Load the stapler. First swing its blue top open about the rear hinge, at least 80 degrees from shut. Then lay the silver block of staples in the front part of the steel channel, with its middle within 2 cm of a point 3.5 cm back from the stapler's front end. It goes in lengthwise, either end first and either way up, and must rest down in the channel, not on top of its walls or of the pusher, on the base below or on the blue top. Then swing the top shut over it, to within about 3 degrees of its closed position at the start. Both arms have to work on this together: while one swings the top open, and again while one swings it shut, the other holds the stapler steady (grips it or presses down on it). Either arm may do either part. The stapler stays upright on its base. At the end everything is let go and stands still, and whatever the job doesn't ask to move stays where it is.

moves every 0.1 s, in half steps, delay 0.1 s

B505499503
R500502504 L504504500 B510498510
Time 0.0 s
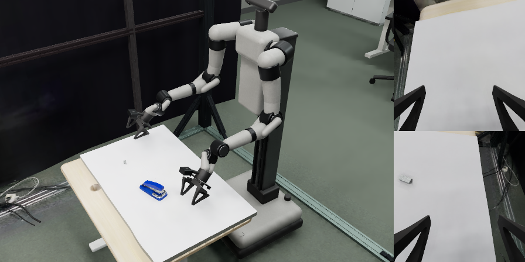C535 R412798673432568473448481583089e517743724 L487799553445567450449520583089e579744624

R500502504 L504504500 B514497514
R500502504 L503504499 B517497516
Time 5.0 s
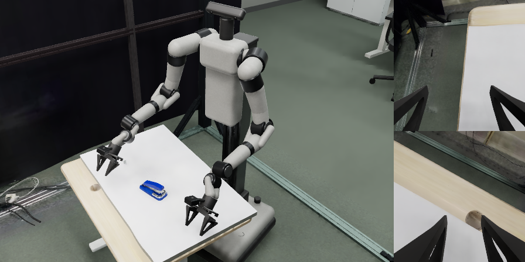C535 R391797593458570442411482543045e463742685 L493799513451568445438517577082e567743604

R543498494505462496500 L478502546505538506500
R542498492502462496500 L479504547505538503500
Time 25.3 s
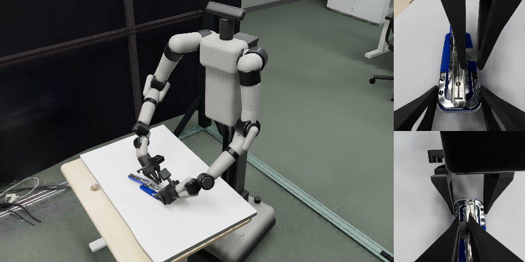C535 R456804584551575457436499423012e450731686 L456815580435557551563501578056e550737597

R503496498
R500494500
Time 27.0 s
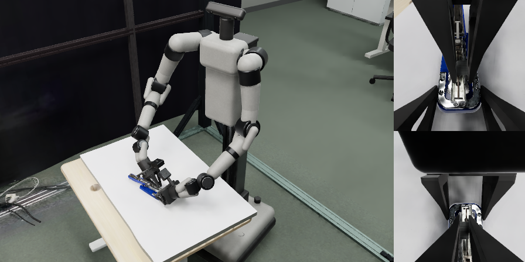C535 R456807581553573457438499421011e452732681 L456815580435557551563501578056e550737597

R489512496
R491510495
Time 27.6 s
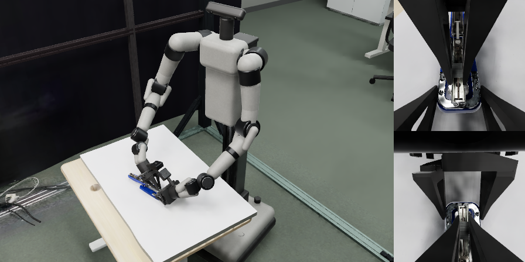C535 R455809580553574458438500421011e452733679 L456815580435557551563501578056e550737597

R495502497
R493502498
R493502498
R493502498
R493502498501502502532
R493500498501502502532
R497502500500502500526
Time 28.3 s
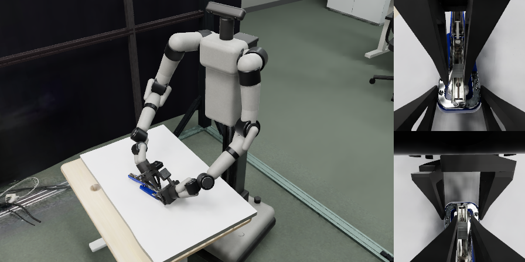C535 R455809579553574458438499421026e452732679 L456815580435557551563501578056e550737597

R500504503500502500506
R486488514
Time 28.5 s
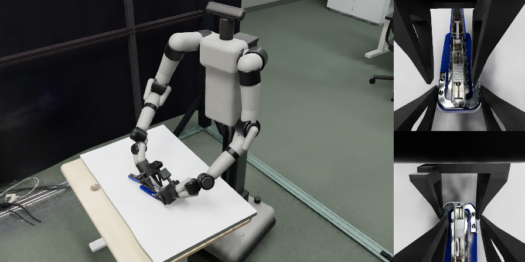C535 R455809579553574458438499421041e452732679 L456815580435557551563501578056e550737597

R470468526
R450468540
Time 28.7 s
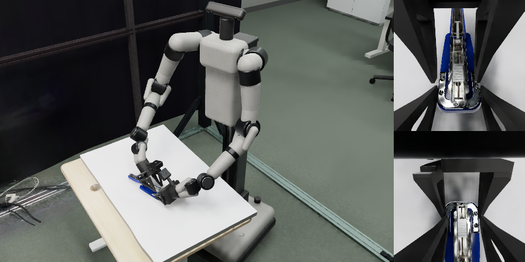C535 R454807581553574458438499421042e451732681 L456815580435557551563501578056e550737597

R439480548504502502500
R451488541
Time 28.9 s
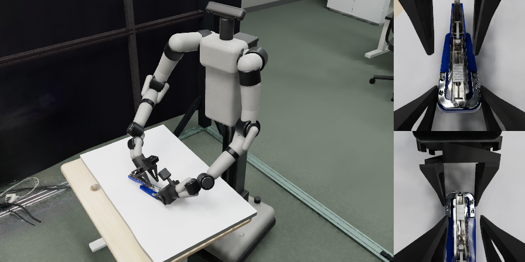C535 R448804584552574457437499422042e449730684 L456815580435557551563501578056e550737597

R454492539501498502500
R451498541501498502500
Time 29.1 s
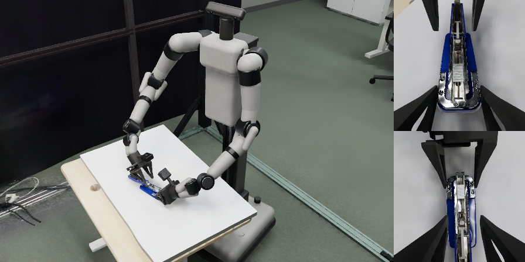C535 R443804589551575458437500422042e447728687 L456815580435557551563501578056e550737597

R453502540
R451516544504502502500
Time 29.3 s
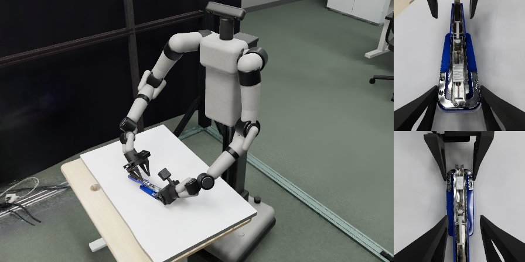C535 R439803592551575458437499422042e446727688 L456815580435557551563501578056e550737597

R456520538
R460524537501500502500
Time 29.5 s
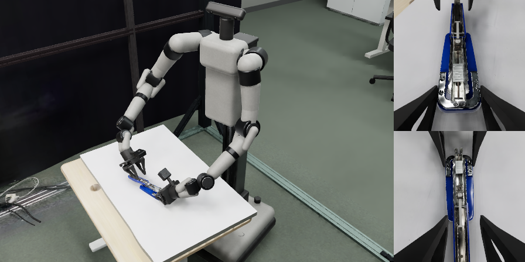C535 R435804595550576459437499422042e446726689 L456815580435557551563501578056e550737597

R478514520
R490516510
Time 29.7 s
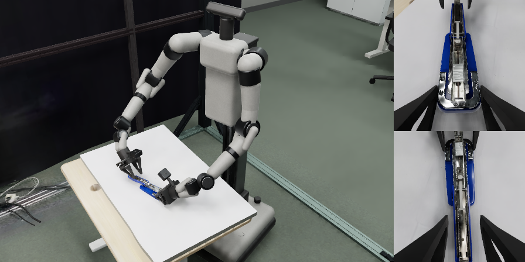C535 R429808600549577459436500423042e445726689 L456815580435557551563501578056e550737597

R492522506
R491526507
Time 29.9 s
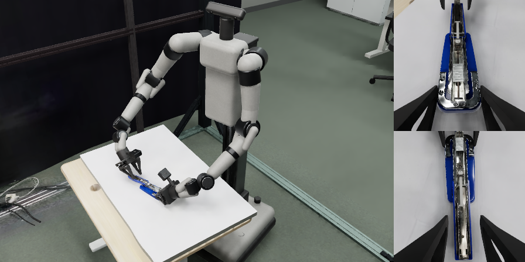C535 R429808600549577459437499422042e445726689 L456815580435557551563501578056e550737597

R495518504
R496510498
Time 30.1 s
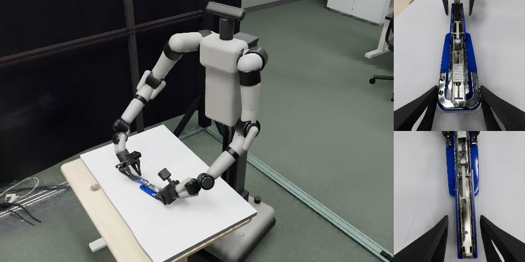C535 R428813602550577459437500423042e446727687 L456815580435557551563501578056e550737597

R493508498
R493508498
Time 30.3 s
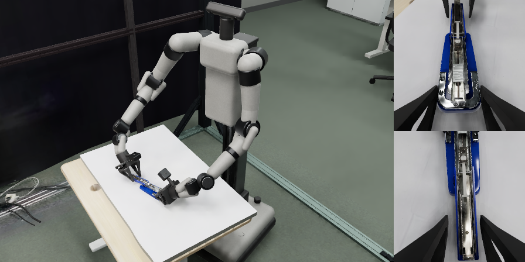C535 R427814603550577459437500423042e447728685 L456815580435557551563501578056e550737597

R494508499
R494508499
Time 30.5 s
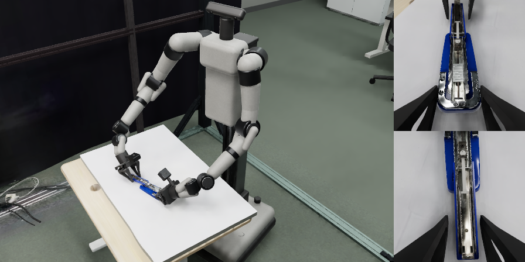C535 R427816603550577459437500423042e447728684 L456815580435557551563501578056e550737597

R496504498
R499498496
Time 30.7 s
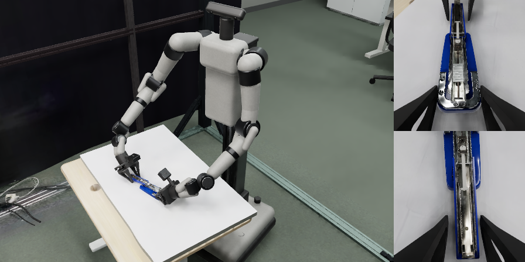C535 R426817603550577459437500423042e447729683 L456815580435557551563501578056e550737597

R499494496
R499494496
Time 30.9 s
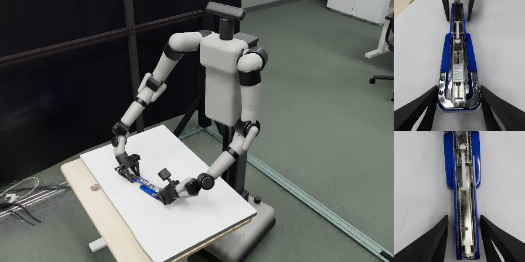C535 R426817603550577459437500423042e447729683 L456815580435557551563501578056e550737597

R499496496
R498496497
R498496497
hold
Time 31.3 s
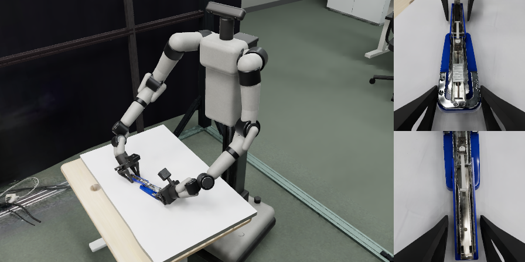C535 R426817603550577459437500422042e447729683 L456815580435557551563501578056e550737597

hold
hold
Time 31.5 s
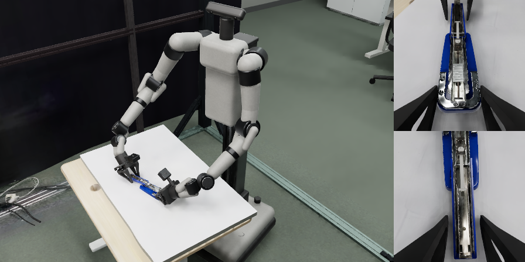C535 R426816603550577459437499422042e447729682 L456815580435557551563501578056e550737597

R500500500502500499495
R500500500500500500495
R499500498501500502495
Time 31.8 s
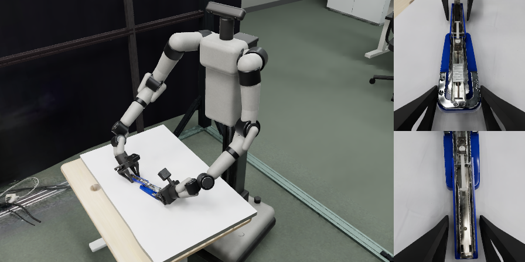C535 R426817603550577460437500422039e447729682 L456815580435557551563501578056e550737597

R499500498501500502495
R502500499500500500495
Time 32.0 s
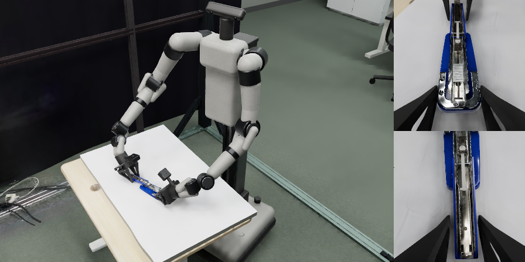C535 R426817603550577460437500422035e447729682 L456815580435557551563501578056e550737597

R500498497500502500495
R499498498500502500495
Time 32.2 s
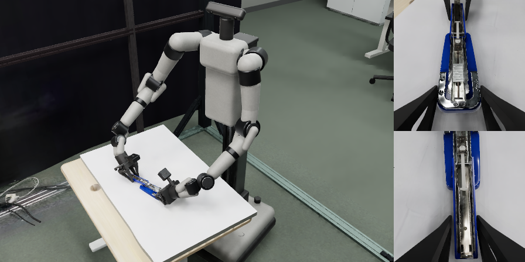C535 R426817603550577460437500422031e447729682 L456815580435557551563501578056e550737597

R500500500500500500495
R500502503500500500495
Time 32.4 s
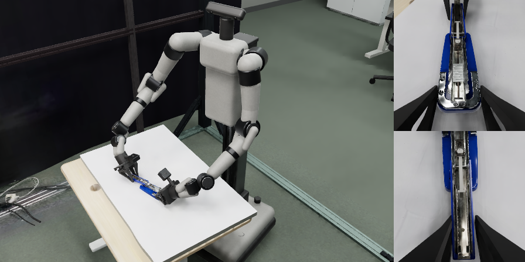C535 R426816602550577460437500422028e447729682 L456815580435557551563501578056e550737597

R501502502500500500495
R501502502500500500495
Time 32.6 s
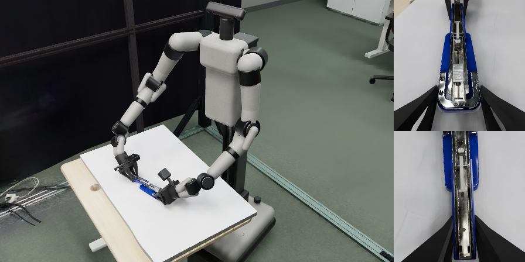C535 R426816602550577460437500422025e447729682 L456815580435557551562501578056e550737597

R500500500500500500495
R500500500500500500495
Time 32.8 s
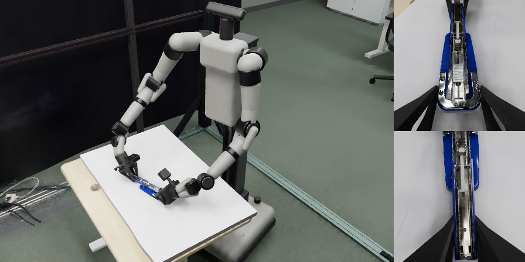C535 R426816602550577460437500422023e447729682 L456815580435557551562501578056e550737597

R500500500500500500495
R501482502500496500509
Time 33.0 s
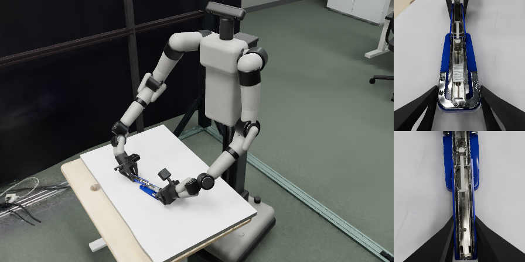C535 R426816602550577460437500422023e447729683 L456815580435557551562501578056e550737597

R500464503502494499500
R506438495
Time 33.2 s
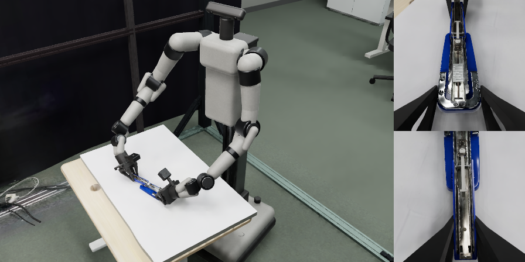C535 R426815603550577460438500422023e447728684 L456815580435556551563501578056e550737597

R514424489
R530424476
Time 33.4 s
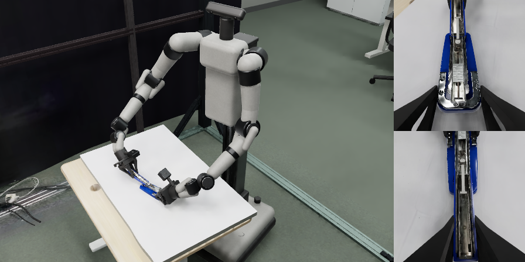C535 R427808602551577461439501421023e445725688 L456815580435557551562501578056e550737597

R539436475
R550454466
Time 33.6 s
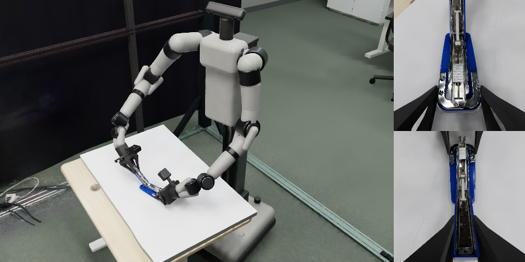C535 R430801599551577461439501421023e443723691 L456815580435557551562501578056e550737596

R556470461
R542484472
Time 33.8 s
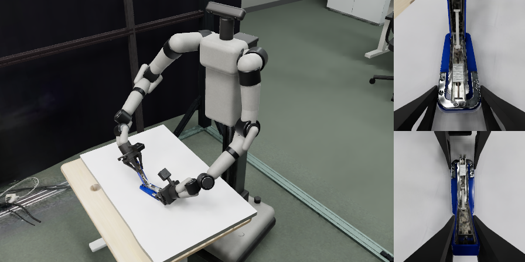C535 R435796596551577462439501421023e442722692 L456815580435557551562501578056e550737596

R545496467
R555506459
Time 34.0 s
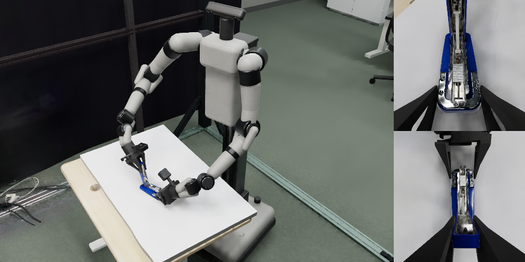C535 R438795594551577461439500421023e442722692 L456815580435556551562501578056e550737596

R551504465
R546518468
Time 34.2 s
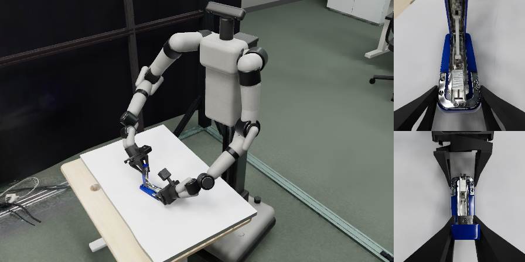C535 R443795589551577461439501421023e444723690 L456815580435556551562501578056e550737596

R544532468
R542532469
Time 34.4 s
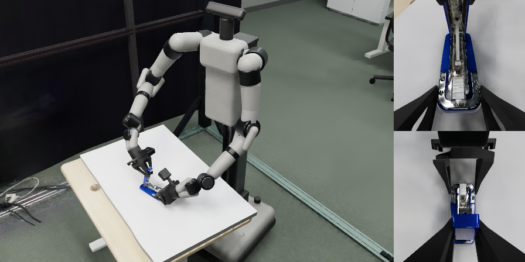C535 R447797587551577461440500420023e445725688 L456815580435556551562501578055e550737596

R528534481
R522534485
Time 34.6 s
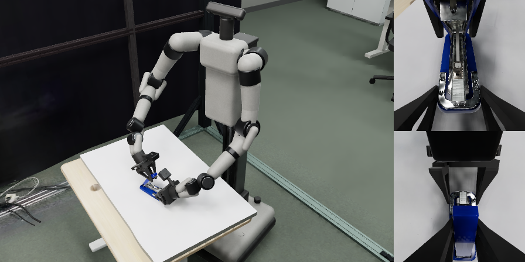C535 R450800584551577461439500421023e447728685 L456815580435556551562501578055e550737596

R519536488
R515530490
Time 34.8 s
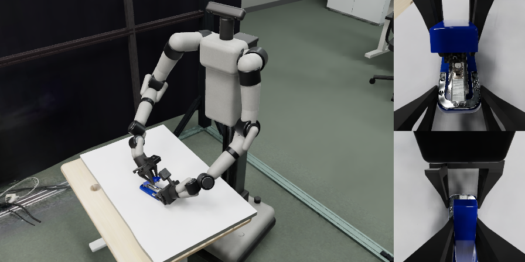C535 R452803583551577461439501421023e448729683 L456815580435556551562501578055e550737596

R512524493
R509520495
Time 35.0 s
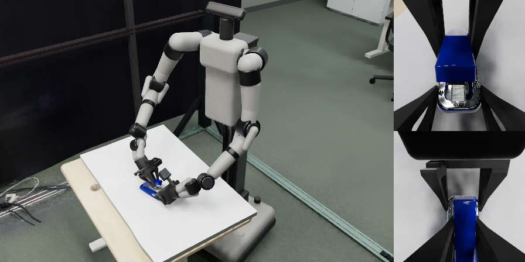C535 R453806582551577461439501421023e450730681 L456815580435556551562501578055e550737596

R506518498
R506518498
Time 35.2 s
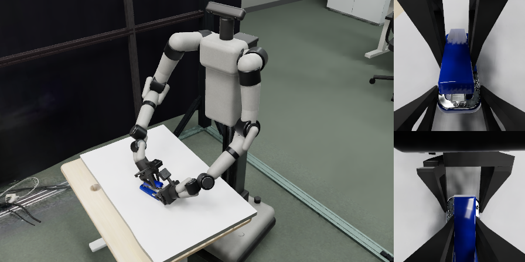C535 R454808581551577462439501421023e450731680 L456815580435556551562501578055e550737596

R504518499
R504518499
